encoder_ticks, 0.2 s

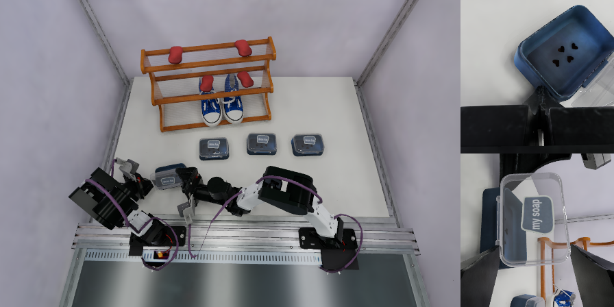R joints 73 127 59 61 -3 -75, 190 230 83, 24 96 -12, 29 5 96, 85. L joints 56 86 27 -40 67 80, 200 347 27, 73 -57 -38, -47 -82 32, 0. Camera -163 29 960, 47 2 -88, 2 -100 -1
2874,3496,2715,2745,2013,1191,85,2685,3026,2356,1591,2812,2957,0

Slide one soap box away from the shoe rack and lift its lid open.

2903,3541,2675,2904,2054,1080,70,2700,3059,2391,1544,2790,3012,0
